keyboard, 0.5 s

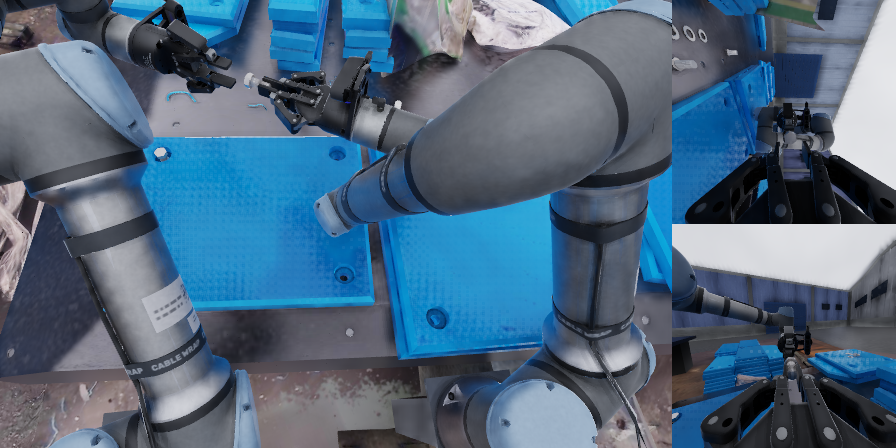R -91 511 493, -92 1 38, 38 3 92, 16. L -166 513 525, 93 -2 -38, 0 -100 4, 37. Camera 753, 5 91 42, 100 -5 0

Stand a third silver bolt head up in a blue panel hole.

R> x16 L> d20 r1 s7
